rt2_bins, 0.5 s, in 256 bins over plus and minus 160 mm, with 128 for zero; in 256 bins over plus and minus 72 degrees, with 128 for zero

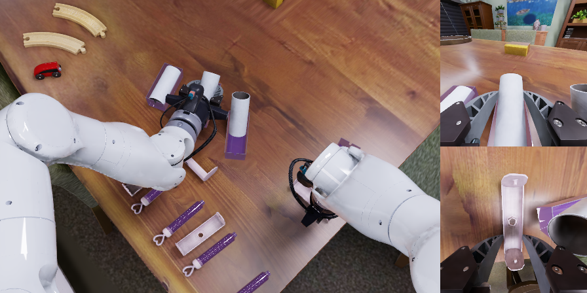R 468 -91 19, 13 -4 -99, 93 -33 14, 32. L 622 272 56, 91 10 -41, 11 -99 0, 39. Camera 99 -8 1055, 36 17 -92, 43 -90 0

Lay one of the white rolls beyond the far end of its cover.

0 128 128 164 128 128 107 178 128 128 147 128 128 128 158
